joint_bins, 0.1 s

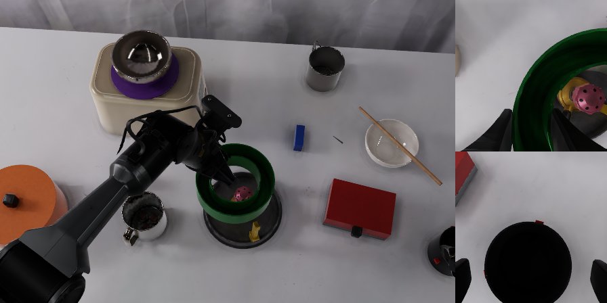R joints -54 86 -44 37 45 -86, 263 -435 103, 48 12 -87, 25 -97 1, 98. L joints -33 104 -89 -5 56 13, 378 60 172, 29 -23 -93, -65 -76 -2, 29. Camera 5 6 981, 43 3 -90, 7 -100 0

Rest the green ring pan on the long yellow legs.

128 128 128 128 128 128 255 128 128 128 128 128 127 0
